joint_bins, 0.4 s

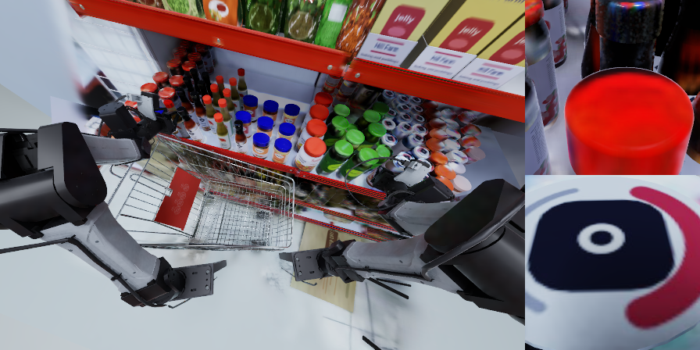R joints -58 93 24 45 -25 -9, 262 -519 88, 80 -49 -36, -53 -85 -2, 57. L joints 15 123 69 39 36 8, 566 271 127, 90 -38 -21, -39 -92 2, 53. Camera 57 1 555, 44 -10 -89, -12 -99 6

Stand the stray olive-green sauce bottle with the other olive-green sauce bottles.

128 131 127 129 127 126 42 127 131 130 130 129 128 138
